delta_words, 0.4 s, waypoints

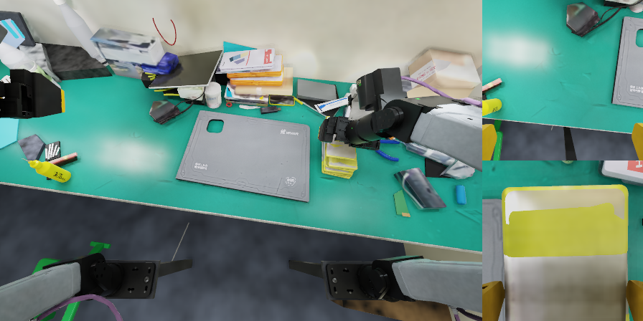R 289 463 299, 8 90 42, 98 0 -19, 84. L -344 240 219, 3 87 49, 100 -2 -2, 92. Camera 552, 0 90 43, 100 0 0

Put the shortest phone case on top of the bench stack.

R right 17 down 7 near 2 tipaway 1 ccw 1 close 12 L right 0 tipaway 0 open 1
